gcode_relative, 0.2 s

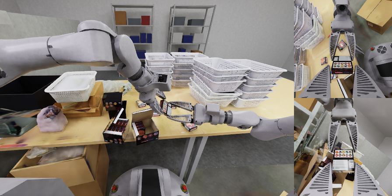R 252 -102 219, 25 97 -2, 82 -20 54, 68. L 235 -54 261, 40 -46 -79, -82 21 -54, 72. Base. Camera -238 24 581, 86 -1 -51, 0 -100 1

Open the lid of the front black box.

T1 G91 G1 X0.0 Y-0.2 Z-0.4 A0.0 B0.0 C0.0 S61.4
T2 G91 G1 X0.8 Y1.2 Z-2.3 A0.0 B0.3 C0.1 S66.1
